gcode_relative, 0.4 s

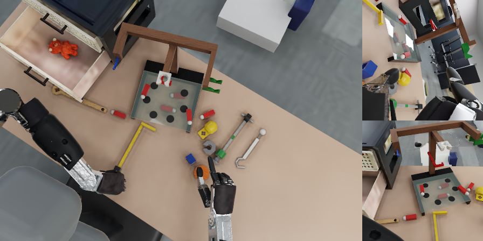R 340 -271 145, 76 62 -20, 40 -20 89, 68, tips 22 -2 163, 10 80 151, -2 34 79, -16 33 80, -26 24 71. L 188 -22 27, 18 6 -98, -5 -100 -7, 19, tips -23 27 160, -10 55 147, 2 34 81, 17 32 80, 27 23 72. Camera 226 -231 1097, 21 8 -97, 39 -92 1

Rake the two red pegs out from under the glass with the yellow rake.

T1 G91 G1 X0.0 Y0.0 Z0.0 A0.0 B0.0 C0.0 S73.1
T2 G91 G1 X15.3 Y3.2 Z-15.4 A1.1 B0.1 C0.4 S0.0
